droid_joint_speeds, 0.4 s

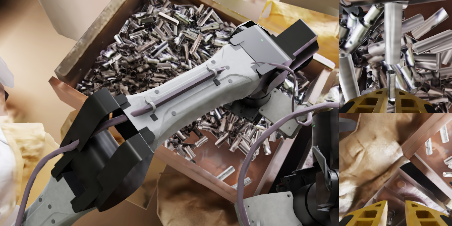R joints 9 79 60 -69 0 -109, 228 -193 120, 4 2 -100, 88 47 5, 17. L joints -38 147 134 -65 2 73, 425 -109 36, 15 -15 -98, -92 35 -19, 6. Camera 108 -28 702, 36 10 -93, 27 -96 0

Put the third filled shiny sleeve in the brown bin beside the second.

[-0.01, 0.13, 0.08, 0.07, 0.00, 0.21, 0.82, 0.19, -1.18, -1.65, 0.81, -0.34, 0.09, 1.00]
